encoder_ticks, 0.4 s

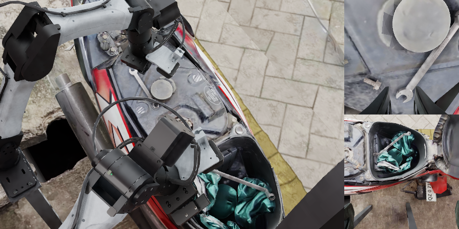R joints 15 77 99 -84 8 14, 275 -161 522, 49 -2 -87, -3 -100 1, 98. L joints 2 120 97 -65 1 63, 409 222 273, 4 -3 -100, -87 -49 -2, 25. Camera 81 -414 1444, 24 37 -90, 84 -54 0
2223,2924,3174,1096,2144,2212,98,2072,3410,3147,1313,2065,2764,25

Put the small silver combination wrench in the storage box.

2223,2924,3174,1096,2144,2212,98,2054,3377,3048,1384,2069,3123,25
